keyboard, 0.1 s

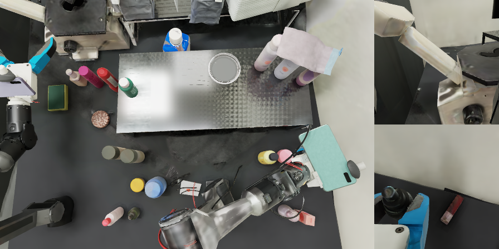R 418 769 18, 68 69 24, 33 1 -94, 44. L -507 647 370, -11 1 99, 99 13 11, 157. Camera 855, -1 99 15, 100 1 0

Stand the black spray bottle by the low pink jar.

R> f3 x11
